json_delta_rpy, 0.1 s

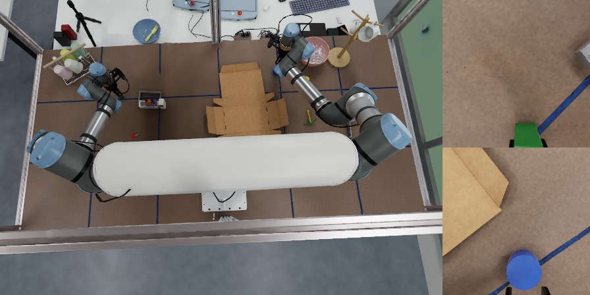R 748 -387 117, 0 0 -100, 81 -58 0, 34. L 617 642 52, 0 1 -100, -72 -69 -1, 29. Camera -148 13 1628, 24 0 -97, -5 -100 -1

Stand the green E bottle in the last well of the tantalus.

{"left": {"position": {"x": -1.0, "y": -0.9, "z": 8.4}, "rotation": {"roll": 0.0, "pitch": 0.1, "yaw": 0.2}, "grip": 0.00}}
